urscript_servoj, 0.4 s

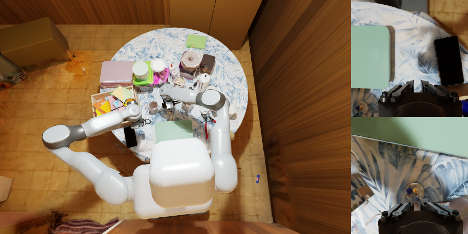R joints 27 80 -97 64 -15 38 -47, 530 -15 30, 0 0 -100, -18 98 0, 13. L joints -37 -41 88 -113 17 -25 65, 381 181 154, -1 0 -100, 0 100 0, 16. Camera 19 -28 1360, 32 -2 -95, -10 -99 -1
servoj([0.4631, 1.3996, -1.6896, 1.1173, -0.2580, 0.6614, -0.8176]) # right
rq_move(217) # right
servoj([-0.6533, -0.7138, 1.5397, -1.9738, 0.2972, -0.4355, 1.1417]) # left
rq_move(208) # left

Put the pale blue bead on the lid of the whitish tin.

servoj([0.4303, 1.3941, -1.6570, 1.1037, -0.2845, 0.6653, -0.8331]) # right
rq_move(175) # right
rq_move(205) # left
